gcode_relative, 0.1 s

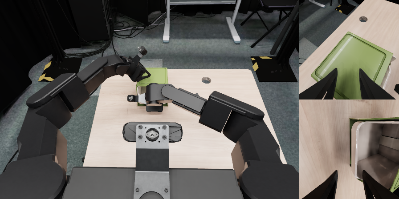R 514 7 95, 49 -1 -87, 87 0 49, 42. L 638 48 154, 42 -64 -64, -84 -54 0, 37. Camera -94 -10 846, 64 4 -77, 3 -100 -3

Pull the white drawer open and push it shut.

T1 G91 G1 X0.0 Y0.0 Z0.0 A0.0 B0.0 C0.0 S42.1
T2 G91 G1 X0.0 Y0.0 Z0.0 A0.0 B0.0 C0.0 S37.9
